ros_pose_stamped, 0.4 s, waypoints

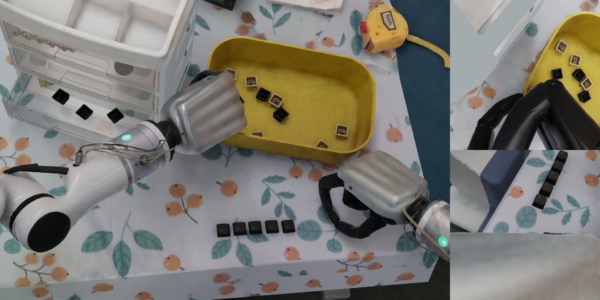R 279 -259 12, -24 53 -81, 89 46 4, 14, tips -10 99 109, -27 114 136, -27 80 81, -39 88 64, -56 85 55. L 426 -86 48, 38 -7 -92, 29 -94 19, 3, tips 1 100 105, 23 108 136, 24 80 83, 37 88 66, 53 88 56. Camera 2 9 866, 41 -13 -90, -7 -99 11
right_pose: {position: {x: 0.2792, y: -0.2590, z: 0.0120}, orientation: {x: -0.489, y: -0.816, z: -0.175, w: 0.255}}
right_gripper: {position: 0.0143}
right_thumb: {thumb_x: -0.0095, thumb_y: 0.0990, thumb_z: 0.1093}
right_index: {index_x: -0.0266, index_y: 0.1145, index_z: 0.1357}
right_middle: {middle_x: -0.0274, middle_y: 0.0797, middle_z: 0.0810}
right_ring: {ring_x: -0.0395, ring_y: 0.0884, ring_z: 0.0640}
right_little: {little_x: -0.0556, little_y: 0.0849, little_z: 0.0548}
left_pose: {position: {x: 0.4258, y: -0.0863, z: 0.0476}, orientation: {x: 0.967, y: 0.162, z: 0.185, w: 0.068}}
left_gripper: {position: 0.0027}
left_thumb: {thumb_x: 0.0013, thumb_y: 0.1003, thumb_z: 0.1053}
left_index: {index_x: 0.0233, index_y: 0.1081, index_z: 0.1363}
left_middle: {middle_x: 0.0245, middle_y: 0.0804, middle_z: 0.0835}
left_ring: {ring_x: 0.0375, ring_y: 0.0875, ring_z: 0.0663}
left_little: {little_x: 0.0533, little_y: 0.0878, little_z: 0.0563}

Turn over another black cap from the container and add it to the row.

right_pose: {position: {x: 0.2829, y: -0.2422, z: 0.0138}, orientation: {x: -0.559, y: -0.808, z: -0.123, w: 0.140}}
right_gripper: {position: 0.0058}
right_thumb: {thumb_x: -0.0098, thumb_y: 0.0988, thumb_z: 0.1099}
right_index: {index_x: -0.0267, index_y: 0.1148, index_z: 0.1358}
left_pose: {position: {x: 0.4258, y: -0.0865, z: 0.0477}, orientation: {x: 0.967, y: 0.162, z: 0.186, w: 0.068}}
left_gripper: {position: 0.0000}
left_thumb: {thumb_x: 0.0014, thumb_y: 0.1002, thumb_z: 0.1055}
left_index: {index_x: 0.0232, index_y: 0.1073, index_z: 0.1359}
